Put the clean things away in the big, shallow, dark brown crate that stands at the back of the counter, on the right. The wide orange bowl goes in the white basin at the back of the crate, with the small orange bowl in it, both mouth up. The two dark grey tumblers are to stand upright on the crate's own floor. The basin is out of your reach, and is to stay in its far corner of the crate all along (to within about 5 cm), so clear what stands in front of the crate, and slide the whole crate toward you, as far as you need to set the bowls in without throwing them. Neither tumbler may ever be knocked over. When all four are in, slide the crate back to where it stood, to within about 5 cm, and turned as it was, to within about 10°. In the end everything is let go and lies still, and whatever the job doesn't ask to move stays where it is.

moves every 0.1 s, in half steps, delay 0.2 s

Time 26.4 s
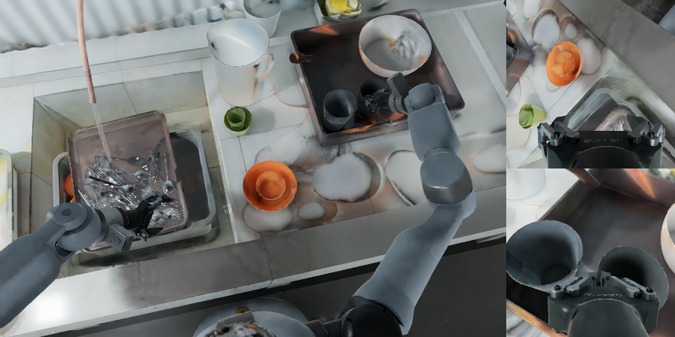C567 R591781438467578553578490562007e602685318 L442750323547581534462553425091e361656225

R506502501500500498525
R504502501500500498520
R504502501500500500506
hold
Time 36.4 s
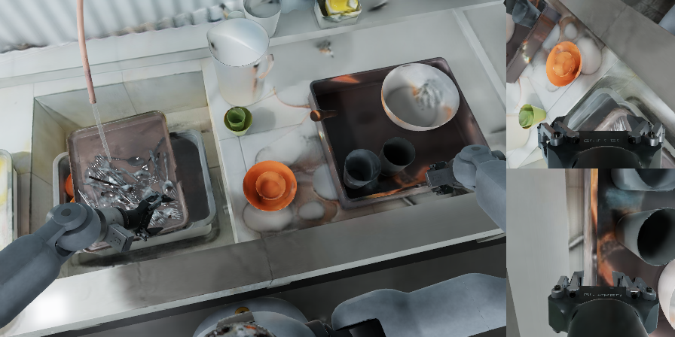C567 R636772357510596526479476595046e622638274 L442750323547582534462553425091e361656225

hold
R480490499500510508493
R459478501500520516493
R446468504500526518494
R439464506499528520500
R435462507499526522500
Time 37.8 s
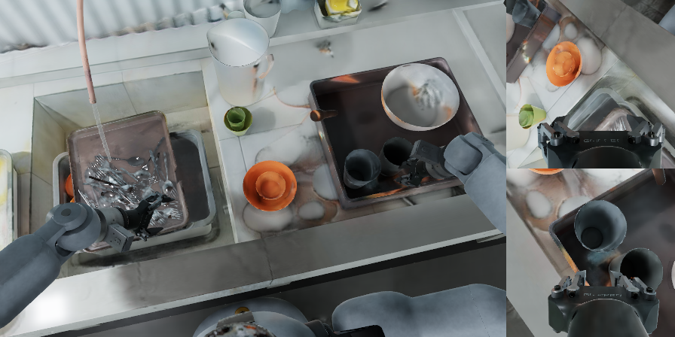C567 R604759357483595525541484590039e624637266 L442750323547582534462553425091e361656225

R430496502501528523500e519528482
R428504500498530524500
R429508498497530524500
R430514500498530524500
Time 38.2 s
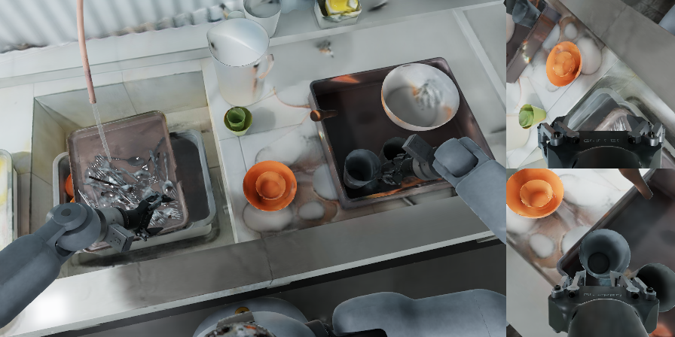C567 R590757359473592529562493578039e627641263 L442750323547582534462553425091e361656225

R431518498498530524500e505512505
R431524496497528522500e504512511
R435528495497526520500
R433530497497526522500
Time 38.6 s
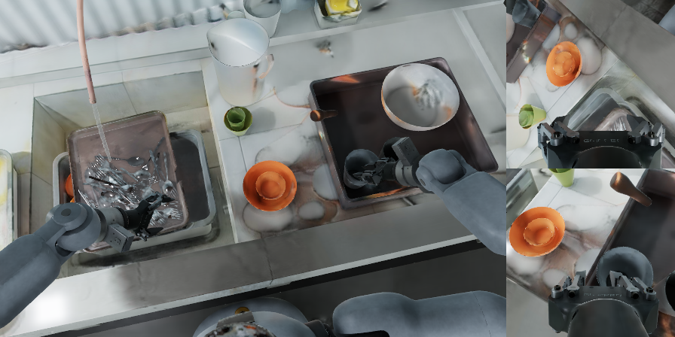C567 R576760360465586536579507561039e629647262 L442750323547582534462553425091e361656225

R435534495497528524500
R435536495499526522500
R438538494497526520500e510546519
R438542494497524522500
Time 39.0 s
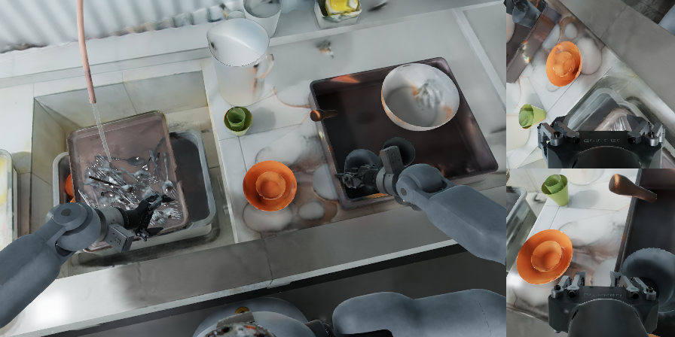C567 R563765360460581543588520543039e632654264 L442750323547582534462553425091e361656225

R439544496497524520500
R442548495495524519500
R440548494497524520500
R464532494497514512500
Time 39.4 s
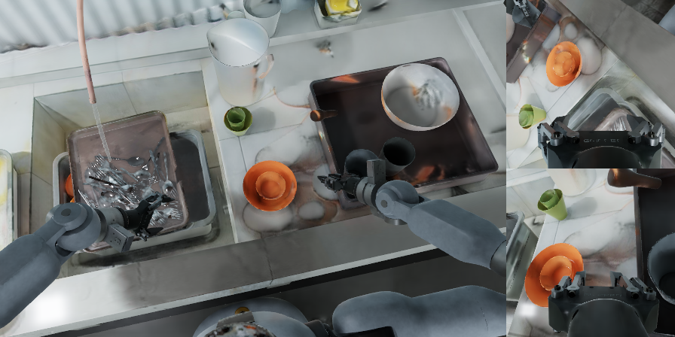C567 R553772361458576550591532528039e634664267 L442750323547582534462553425091e361656225

R467528490495510511500
R471528501499516512500
R468534497497516512500
R479522493497508505500
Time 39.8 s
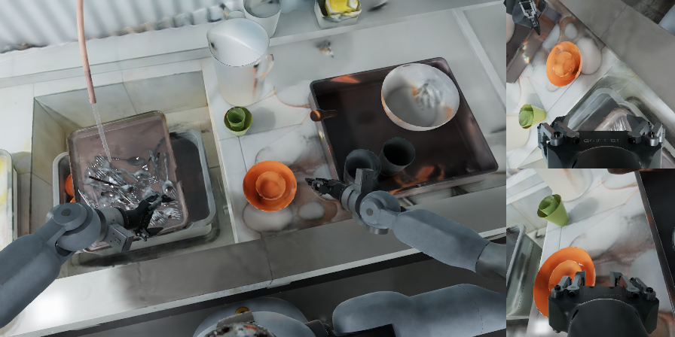C567 R543779361456571555589543515039e635677270 L442750323547582534462553425091e361656225

R482514496499506506500
R484514498501508506500
R484520496499508506500
R486516497497506503500
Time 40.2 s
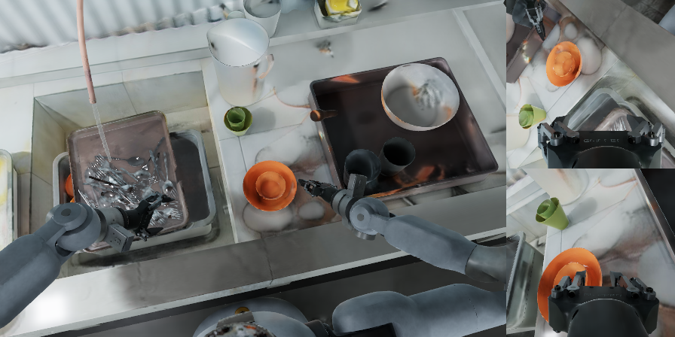C567 R539783361457569558587548508039e634686271 L442750323547582534462553425091e361656225

R490512498499504504500
R492510500499504504500
R496514499500504502500
R496512501500504502500
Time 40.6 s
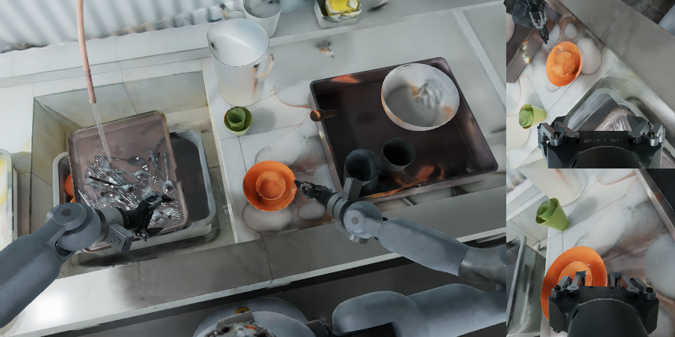C567 R536785361456568559586551505039e634690271 L442750323547582534462553425091e361656225

R496512499498504501500
R498508500
R502504500
R504502501
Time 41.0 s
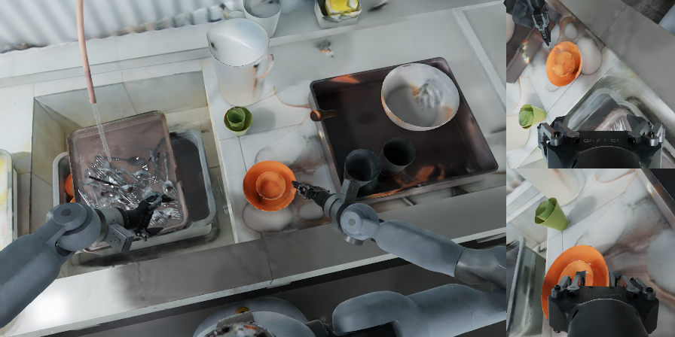C567 R534787361457567560585553502039e633693271 L442750323547582534462553425091e361656225

R504502501
R504502501
R504502501
R504502501
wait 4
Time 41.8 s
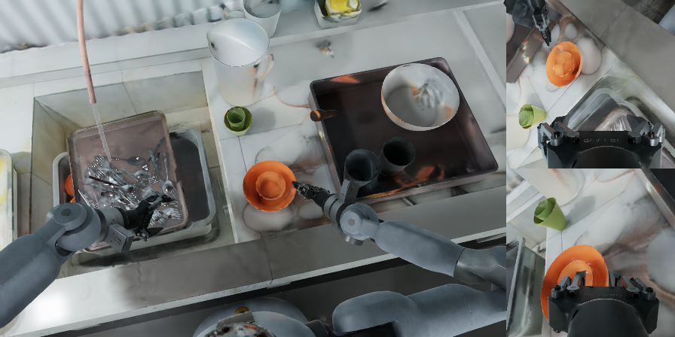C567 R534787361457567560585553502039e633695272 L442750323547582534462553425091e361656225

R494520507
R489540514
R484554515
R484556517
R486550515
R489544514
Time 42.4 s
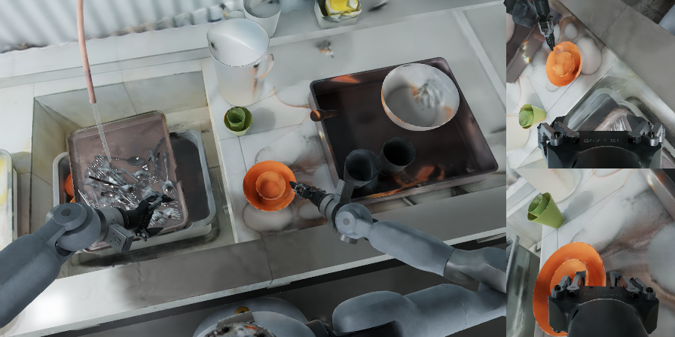C567 R532795363457567560585553502039e631703272 L442750323547582534462553425091e361656225

R492524508502500500462
R495508503500500500462
R498500500500500500474
R498498500500500500493
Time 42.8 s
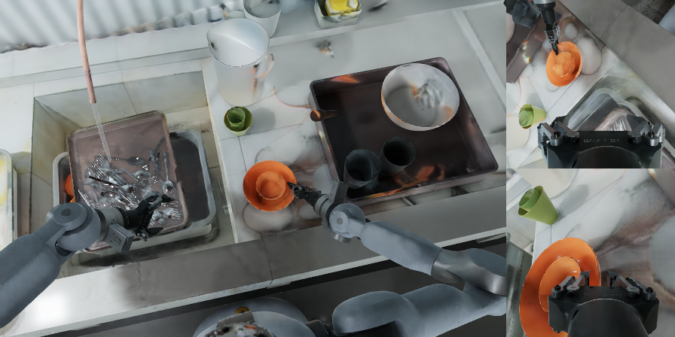C567 R530802366457567560585553502027e628711273 L442750323547582534462553425091e361656225

hold
hold
hold
R498476500
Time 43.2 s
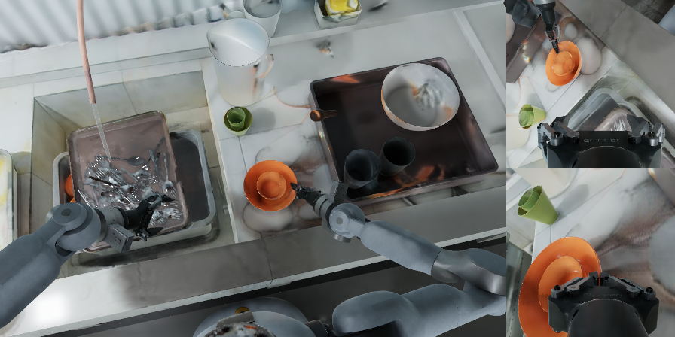C567 R530802366458568560585552501003e629710273 L442750323547582534462553425091e361656225

R498454500
R495418505
R493396504
R491384504
R491386502e517440490
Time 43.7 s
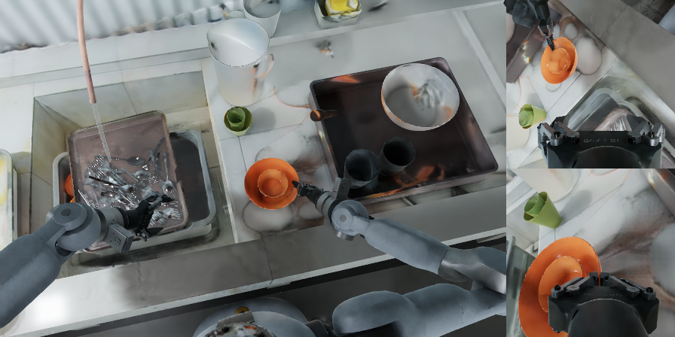C567 R531795365458569559586552500003e630705273 L442750323547582534462553425091e361656225

R491388502e513440489
R493388503
R493392503
R495394505
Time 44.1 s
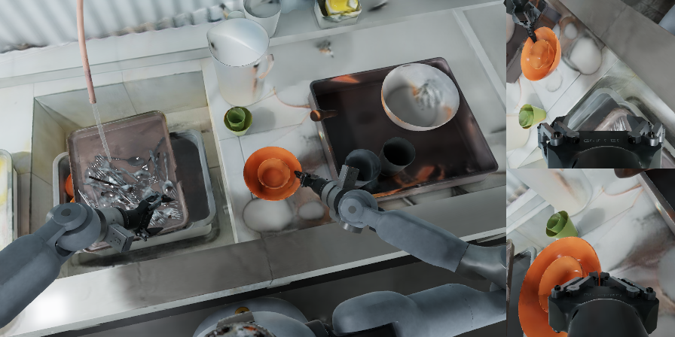C567 R531772365458569560585552500003e634691272 L442750323547582534462553425091e361656225

R493436503
R495474503
R496496499
R496496499
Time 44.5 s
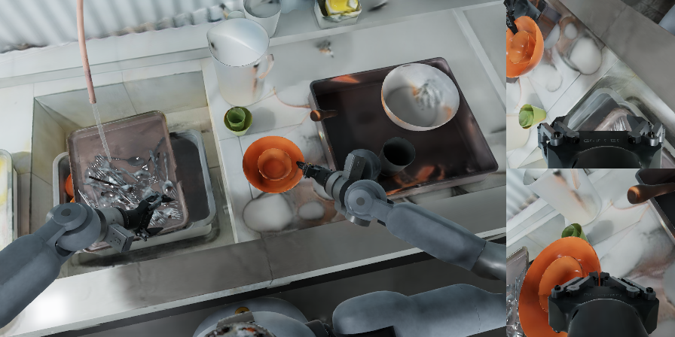C567 R531756366458568560585552501003e635681270 L442750323547582534462553425091e361656225

R496496499
R496496499
R498498500
R498498501
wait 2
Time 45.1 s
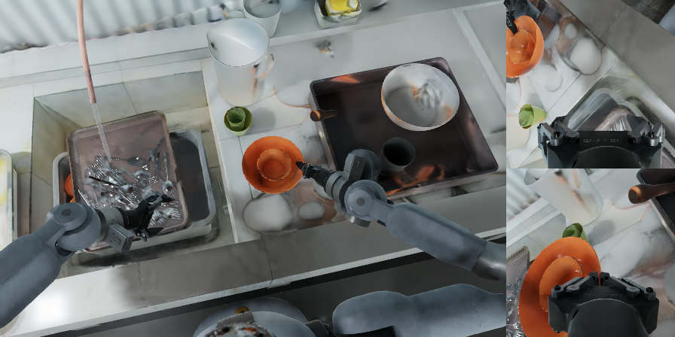C567 R530756366457568560585552501003e635680270 L442750323547582534462553425091e361656225

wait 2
R524492514500506500498
R548486525498514500498
R566484536499518496498
R566482536499518496498
R566482536499520496498
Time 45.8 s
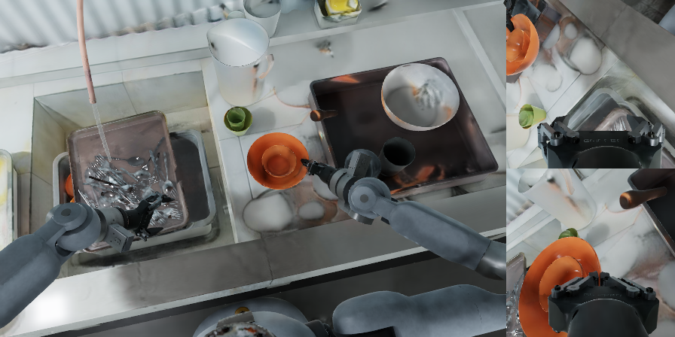C567 R535755368461568562585552496003e635677270 L442750323547582534462553425091e361656225

R567482538499520496498
R564482535499518498498
R567482538499518498498
R567482538499520496498
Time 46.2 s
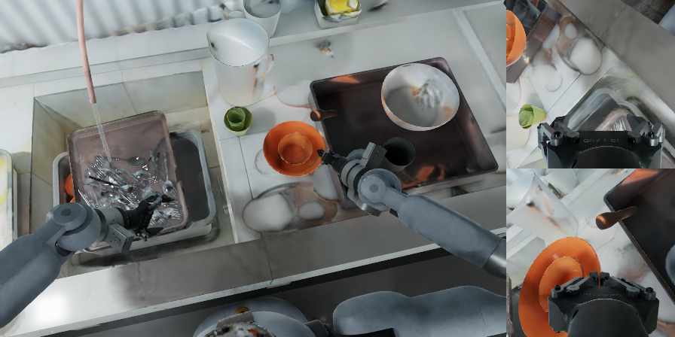C567 R548751375471570565585550484003e635671268 L442750323547582534462553425091e361656225

R568482536499520496498
R564482535500518498498e499486498
R567484538499520496498
R570488537499520496498
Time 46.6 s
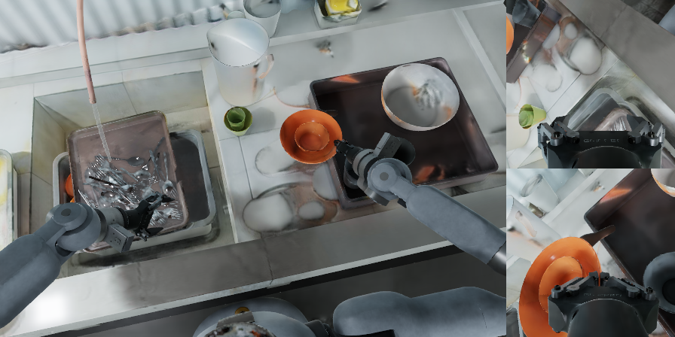C567 R560748381481572567583548472003e635669267 L442750323547582534462553425091e361656225

R564486535499518498498e500504502
R568488534499520498498
R566486536499520498498
R566492534497520497498
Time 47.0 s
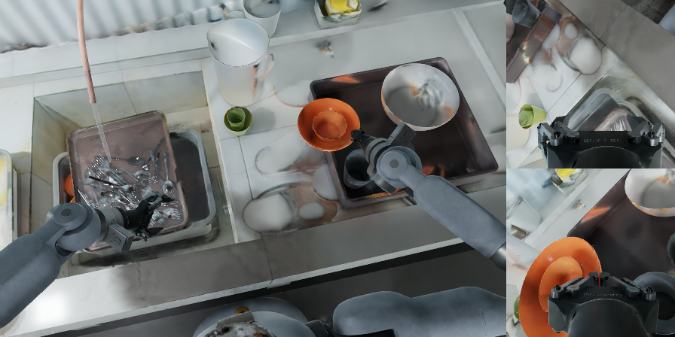C567 R573746388492573568580546461003e635669267 L442750323547582534462553425091e361656225

R564490535499518498498
R565490538499518498498
R566490536499520498498
R565490538500520500498
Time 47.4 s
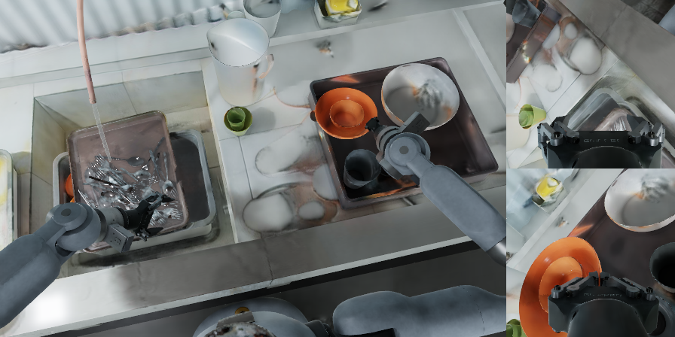C567 R584744394501574567575543451003e635674269 L442750323547582534462553425091e361656225

R564492535500520500498
R568494536499520498498
R563494537498518500498
R563496537500520500498
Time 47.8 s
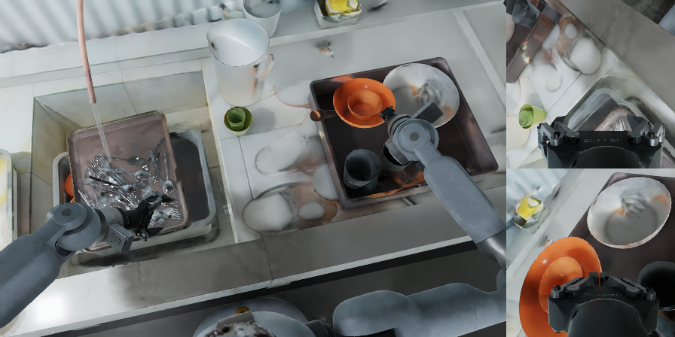C567 R599743401513575564568540439003e634688272 L442750323547582534462553425091e361656225

R566496536499520498498
R562504533496520499498
R564504533498520500498
R564506533499520498498
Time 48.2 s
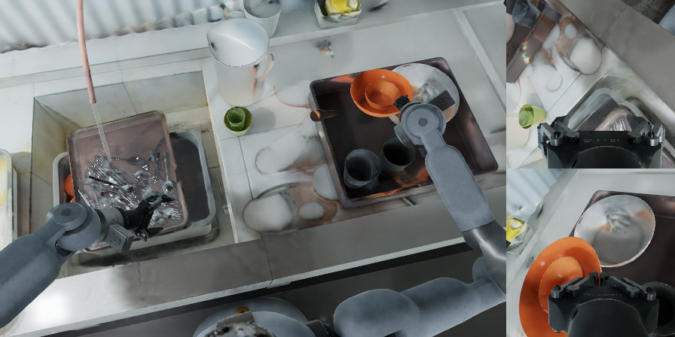C567 R612742408523576561560538430003e630700279 L442750323547582534462553425091e361656225

R565508531497520497498
R562510533496518499498
R565510531498518500498
R565510529499520498498
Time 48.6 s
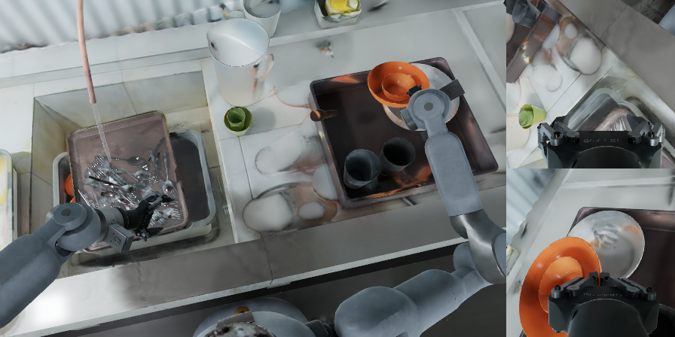C567 R625742415532576556551536422003e624706287 L442750323547582534462553425091e361656225

R565512529497520497498
R563514531496520499498
R565516529496520499498
R561524529496518499498
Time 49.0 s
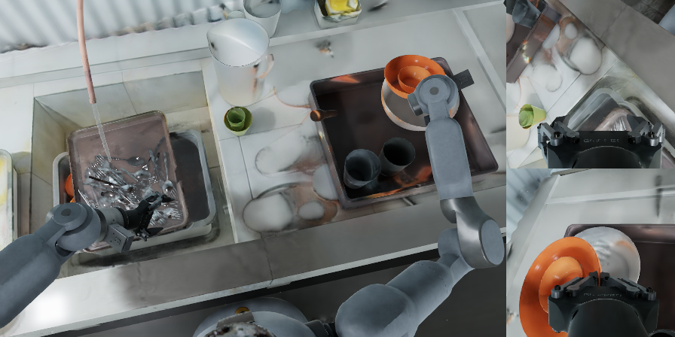C567 R637744422541576551541534415003e618709295 L442750323547582534462553425091e361656225

R557532528496518499498
R549548520496516499498
R542558516496512499498
R531568509497508497498
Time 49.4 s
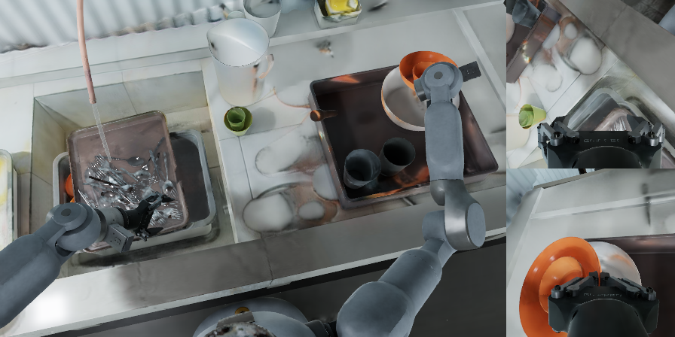C567 R649748428548576544530533410003e611709305 L442750323547582534462553425091e361656225

R519572505498506500498
R511576498
R510578494
R506578493
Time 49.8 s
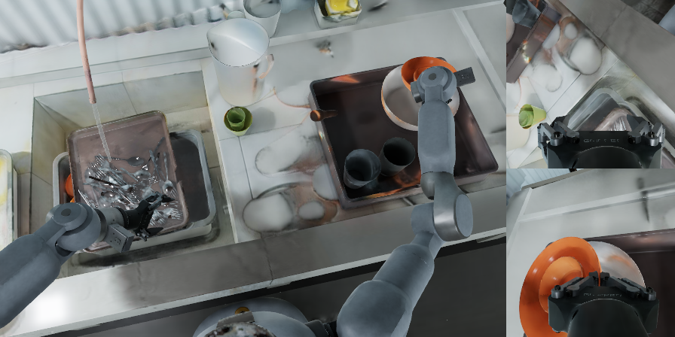C567 R654760431550576541526532409003e605710309 L442750323547582534462553425091e361656225

R503574495e478528505
R503548495e483520504
R499542496
R505540497
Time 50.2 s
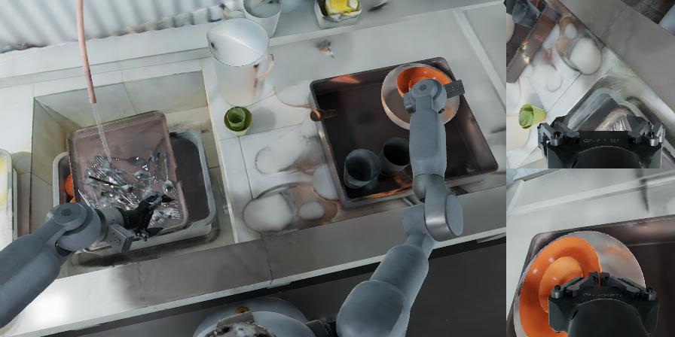C567 R654774431550576541526531409003e602714309 L442750323547582534462553425091e361656225

R503544495
R503534495
R503526495
R505524495
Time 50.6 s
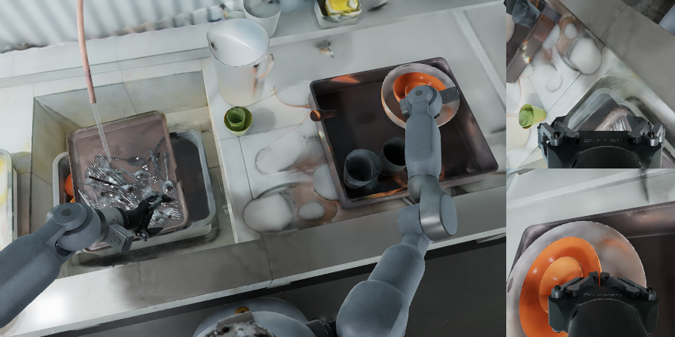C567 R654781431550577541526532409003e600717310 L442750323547582534462553425091e361656225

R505522495
R503518497
R503514497
R503514497
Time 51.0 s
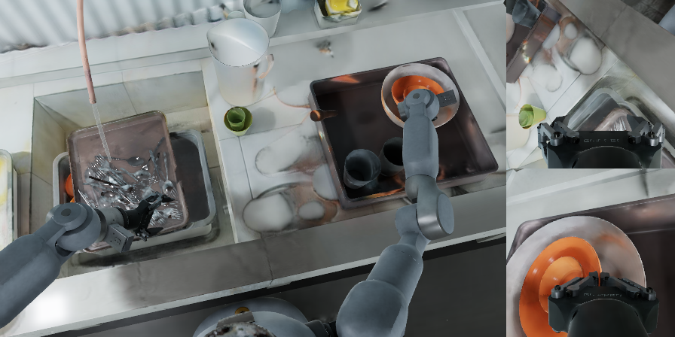C567 R654785431550577541526532409003e599717311 L442750323547582534462553425091e361656225

R505514497
R503516497
R503510497499502498530
R502504499499502498530
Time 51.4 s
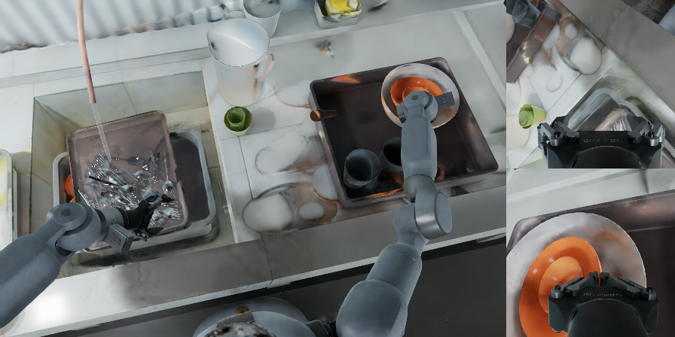C567 R654787430550577541526532409003e598718311 L442750323547582534462553425091e361656225

R502502499500500500523
R503502497500500500507
R503502497
hold
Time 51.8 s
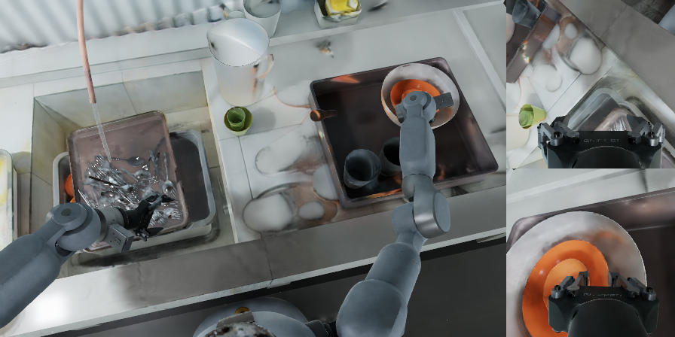C567 R654788431550576540525532408031e598718311 L442750323547582534462553425091e361656225

hold
hold
hold
hold
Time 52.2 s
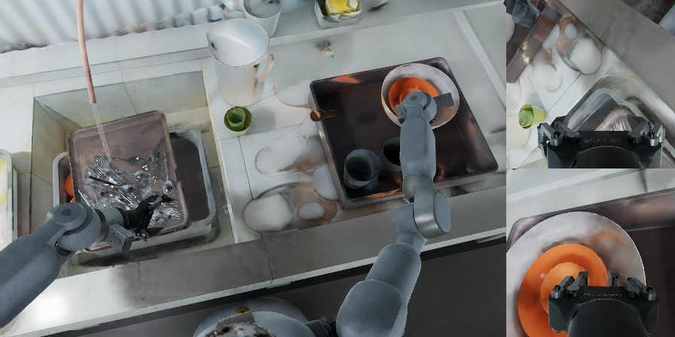C567 R655788430551576540525532408032e598718311 L442750323547582534462553425091e361656225

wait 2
R492468492
R483436486
R474402488506498501540
R464390486509496506540
R472406487519496515540
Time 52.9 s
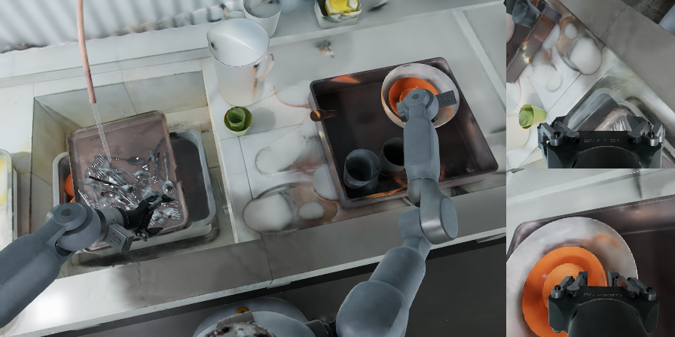C567 R653780427550577539524531408037e603718307 L442750323547582534462553425091e361656225

R479428493528498521529e547510437
R492458490528498523517e539516437
R489470493529498525508
R498474491529500525500
